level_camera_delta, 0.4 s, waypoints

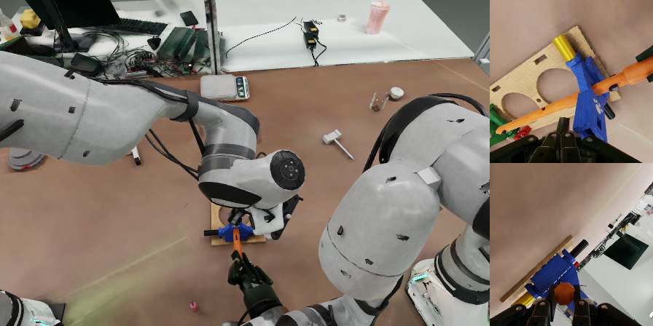R -17 788 310, -39 29 88, -72 -69 -9, 22. L -23 730 423, -28 91 31, -48 15 -86, 1. Camera 857, 0 79 62, 100 0 0

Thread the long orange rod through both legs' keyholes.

R505503510497501501478 L500500500500500500499
